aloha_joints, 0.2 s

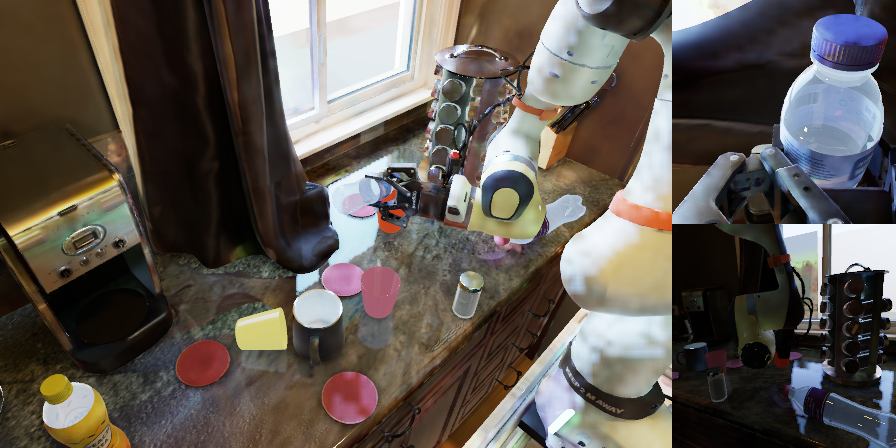R joints -41 20 12 -151 122 100 108, 530 -35 151, 88 47 -2, -12 19 -97, 58. Camera -7 548 749, 55 -50 -66, -67 -74 0
[-0.709, 0.348, 0.213, -2.628, 2.131, 1.738, 1.876, 0.67]

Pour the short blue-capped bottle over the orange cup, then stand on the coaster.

[-0.709, 0.345, 0.213, -2.633, 2.131, 1.740, 1.872, 0.21]
